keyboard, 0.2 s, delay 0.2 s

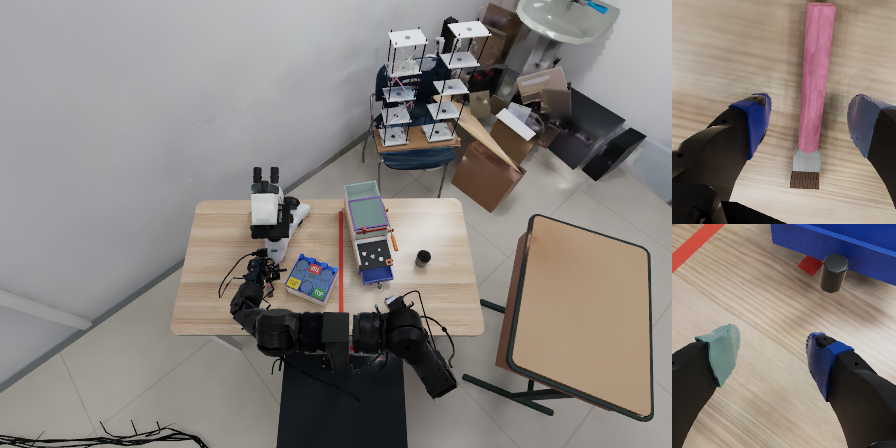R 142 1291 351, -49 53 69, 82 2 57, 39. L -300 1335 470, -2 99 14, 99 0 14, 44. Camera 1354, -2 88 47, 100 2 0

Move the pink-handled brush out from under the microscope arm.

R> a6 f4 s16 q12 j1 z6 L> x44
